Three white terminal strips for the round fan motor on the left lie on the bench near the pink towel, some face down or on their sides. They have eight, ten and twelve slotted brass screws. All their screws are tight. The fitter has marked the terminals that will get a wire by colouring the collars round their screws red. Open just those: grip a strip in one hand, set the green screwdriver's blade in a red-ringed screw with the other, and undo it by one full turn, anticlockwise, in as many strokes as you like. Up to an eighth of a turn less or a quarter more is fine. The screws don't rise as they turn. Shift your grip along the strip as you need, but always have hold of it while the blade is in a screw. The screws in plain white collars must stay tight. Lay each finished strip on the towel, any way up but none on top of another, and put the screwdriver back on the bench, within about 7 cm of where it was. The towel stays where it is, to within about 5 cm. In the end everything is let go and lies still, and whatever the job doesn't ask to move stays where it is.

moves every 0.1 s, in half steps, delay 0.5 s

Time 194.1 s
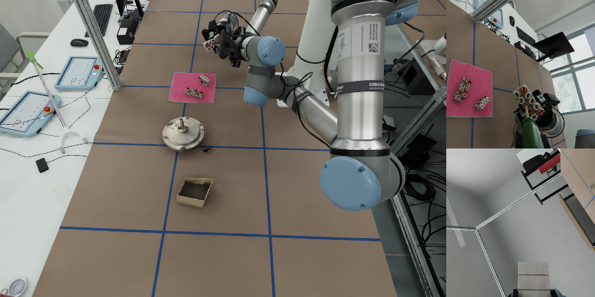C554 R488666508476479405545584470037 L504649477463548580507416554023

L499502497597372291490
L499502497599372287490
L501502498600370283490
L500500500603368280490
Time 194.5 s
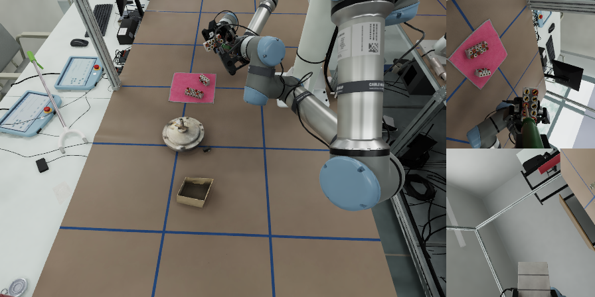C554 R488666508476479405545584470037 L504649477463548580445420523023

L500500500604366278490
L500500500606364275490
L500500500607362271490
L500500500608360267490
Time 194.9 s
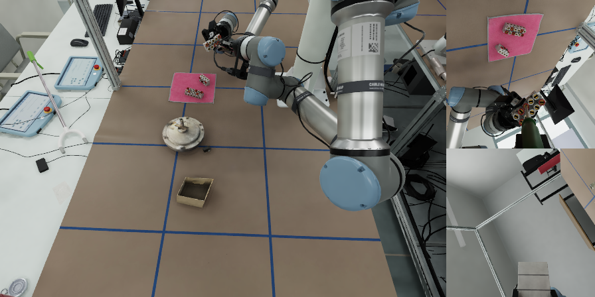C554 R488666508476479405545584470037 L504649477463548579410462480023

L500500500609358265490
L500500500612356262490
L500498500614354259490
L502498501597374291490
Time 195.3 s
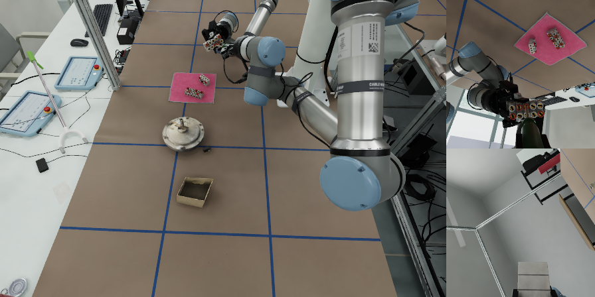C554 R488666508476479405545584470037 L504650477463548579418523448023

L502498501583392324490
L502498501567412356490
L502500501553432387490
L500500500538452420490
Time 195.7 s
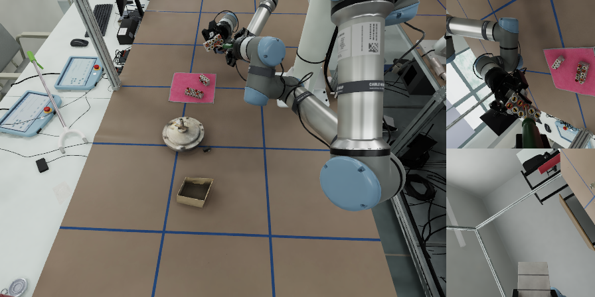C554 R488666508476479405545584470037 L504650477463548579466572440023

L500500500523470451490
L500500500512484474490
L501500498507492488490
L501500498502496494490
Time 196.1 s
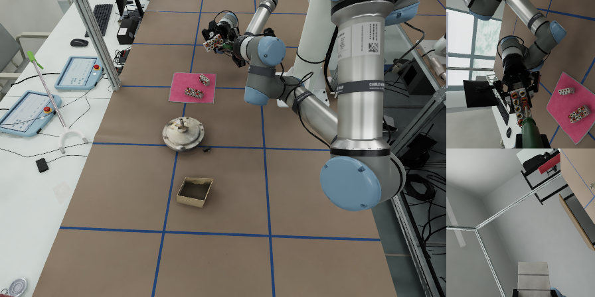C554 R488666508476479405545584470037 L504649477463548579530587461023

hold
hold
hold
hold
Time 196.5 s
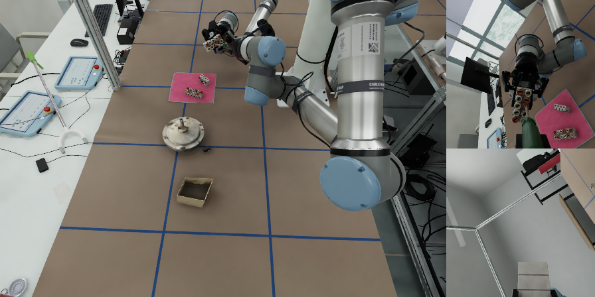C554 R488666508476479405545584470037 L504649477463548579557579478023

hold
R499502504 L500500500496508511490
R497504507 L499500502490512520490
R497504509 L499500502490514522490
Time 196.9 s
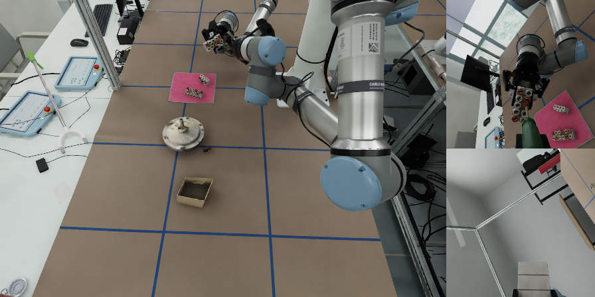C554 R488666508476479405545584470037 L504649477463548579559578480023

R493506512 L499500502488516526490
R493508514 L499500502488516526490
R493508514 L500500500490512520490
R493508512 L498500499489514524490
R494508511 L498500499488516527490
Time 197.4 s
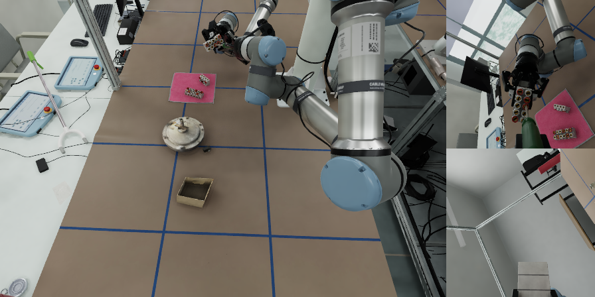C554 R488666508476479405545584470037 L504649477463548579556580477023

R495506509 L498500499475534557490
R495506509 L498500499459552587490
R493504506 L500500500447568613490
R492506504 L500500500438578631490
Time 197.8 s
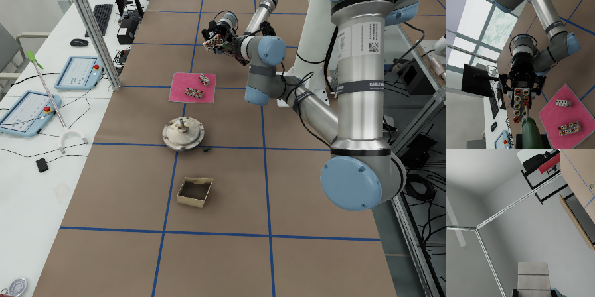C554 R488667509476479405545584470037 L504649477463548579546584470023

R491506501 L500500500436584638490
R492504499 L499500502433588644490
R493502495 L499500502433590646490
R493500495 L499500502430592649490
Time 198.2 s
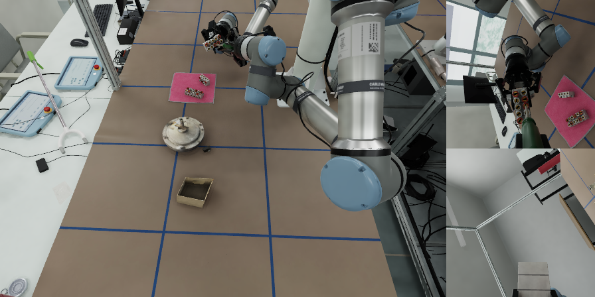C554 R488667510476479405545584470037 L504649477463548579523587457023

R494500493 L497500501428592652490
R493500495 L498500499427594654490
R494500493 L498500499426596658490
R494500493 L498500499425598662490
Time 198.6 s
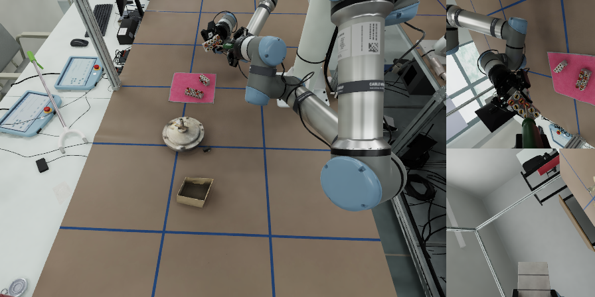C554 R487668510476479405545584470037 L504649477463548579461569439023

R494500493 L498500499424600664490
R496500494 L498500499423602667490
R495500496 L497498501422604669490
R495500496 L497498501420604673490
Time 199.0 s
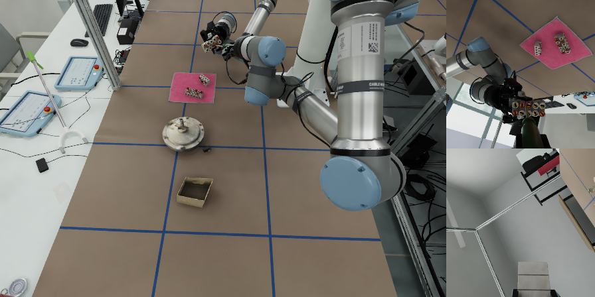C554 R486668510476479405545584470037 L504649477463548579416518449023

R495498496 L496498500419606677490
R496498494 L496498500418608679490
R496498494 L498500499415610682490
R496498494 L498500499414612684490
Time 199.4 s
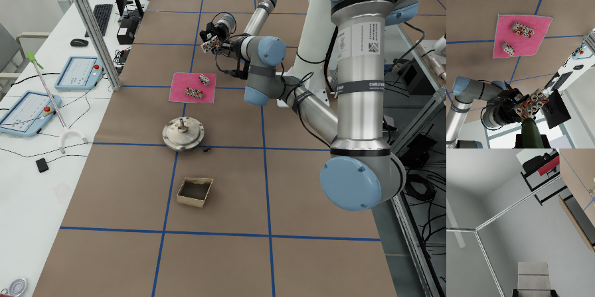C554 R486669509476479405545584470037 L504649477463549579411458484023

R495498496 L498500499413614687490
R497498497 L498500499412616691490
L498500499411618693490
L498498499409618697490
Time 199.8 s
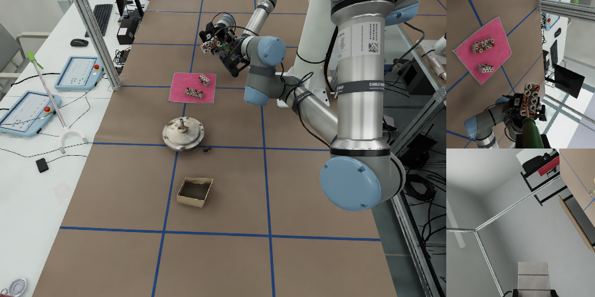C554 R485669509476479405545584470037 L504649477463548579449418526023

L498498499406620700490
L498500499405622702490
L498500499404624705490
L498498499403626709490
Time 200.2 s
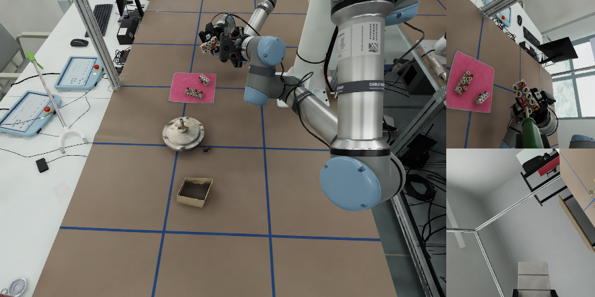C554 R485669509476479405545584470037 L504649477463548579512418556023

L500498500402628711490
L499500502401630715490
L499500502397632718490
L499500502397634720490
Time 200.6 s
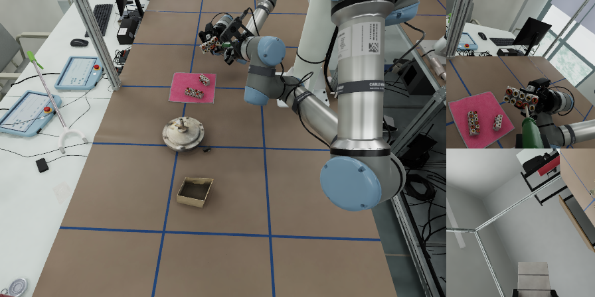C554 R484669509476479405545584470037 L504649477463548579569457558023

L500500500395636723490
L500500500394638727490
L500500500393638729490
L500500500392640733490
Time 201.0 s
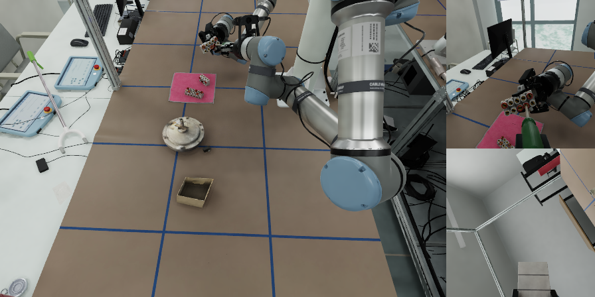C554 R484669509476479405545584470037 L504649477463548579593517533023

L500498500390642737490
L500498500390644738490
L500498500388646742490
L500500500386648743490
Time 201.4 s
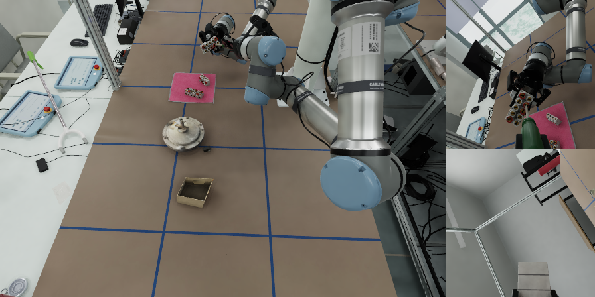C554 R484669509476479405545584470037 L504649477463548579572569492023

L500500500401628713490
L498500499416608680490
L498500499430588647490
L498502499447570615490
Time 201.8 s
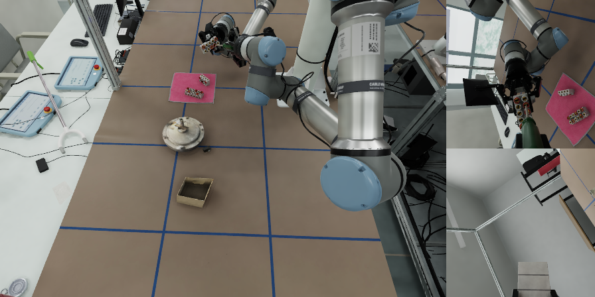C554 R484669509476479405545584470037 L504649477463548579517587455023

L497500501461550582490
L497500501477532551490
L497500501488516527490
L498500499494508515490
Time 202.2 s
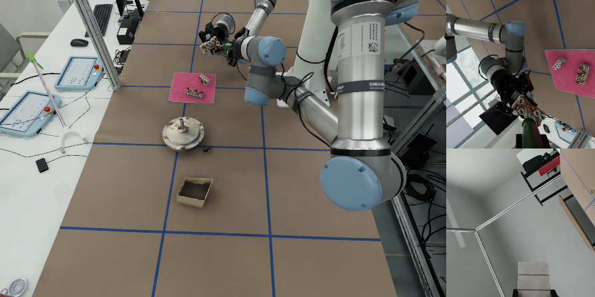C554 R484669509476479405545584470037 L504649477463548579453564439023

L498500499497504507490
hold
hold
hold
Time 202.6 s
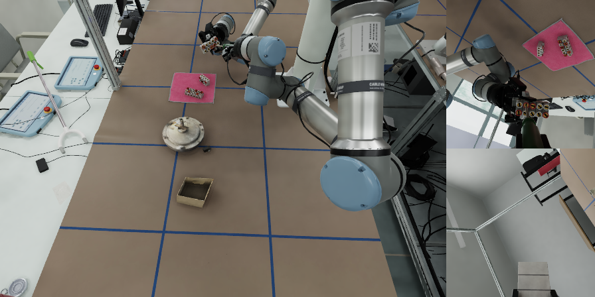C554 R484669509476479405545584470037 L504649477463548579421529446023

hold
hold
hold
R501500498
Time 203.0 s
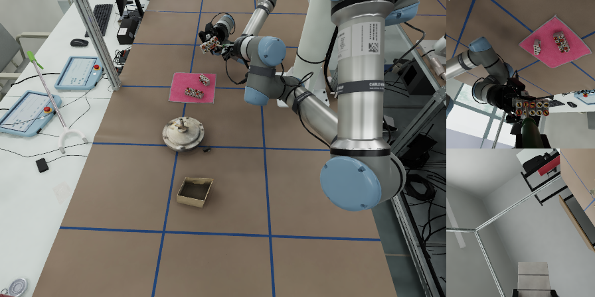C554 R484669509476479405545584470037 L504649477463548579418524447023

R501500496
R502500494
R503500493
R505498491
R505498491
R506496489
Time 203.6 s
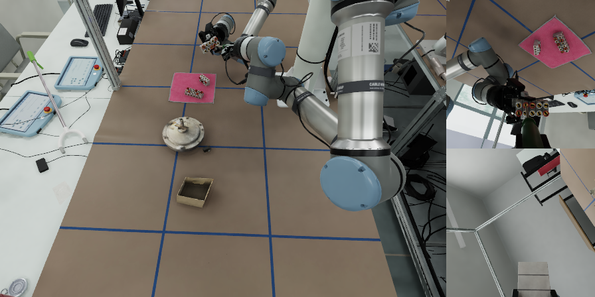C554 R484669509476479405545584470037 L504650477463548579418524447023

R506494489
R506494489
R506494489
R506494489
R506494489
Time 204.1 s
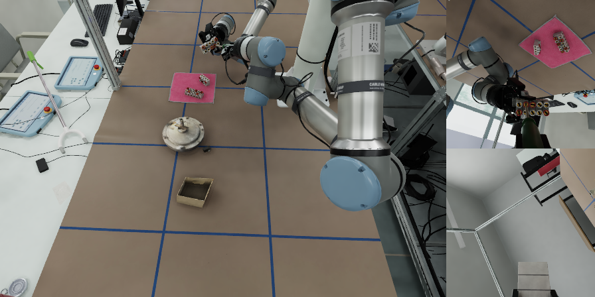C554 R485669508476479405545584470037 L504649477463548579418524447023

R505496491
R505496493
R502496494
R502496494
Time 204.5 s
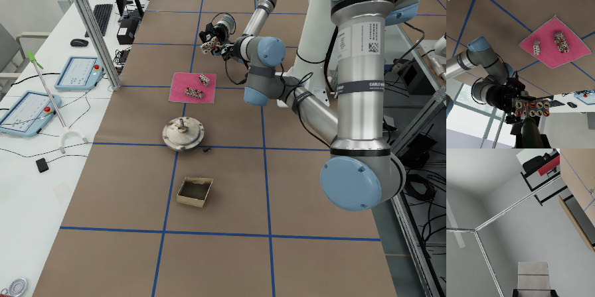C554 R485669507476479405545584470037 L504650477463548579418524447023

R501498496
R501498496
hold
hold
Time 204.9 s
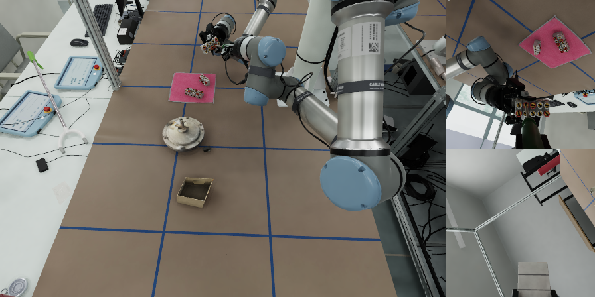C554 R485668507476479405545584470037 L504649477463548579418524447023

hold
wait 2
R499500502
hold
R499496504
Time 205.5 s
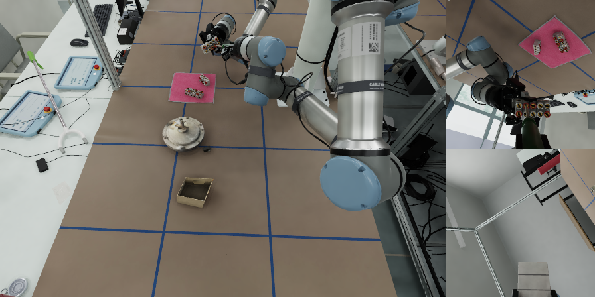C554 R486668506476479405545584470037 L504649477463548579418524447023

R499496504
R497496503 L500500500518478464490
R497498503 L500500500533456429490
R497498503 L500500500550436395490
R497498503 L500500500558424372490
R497498503 L500500500564416362490
L500500500567414356490
L500500500568412352490
L500500500570410351490
L500500500572408348490
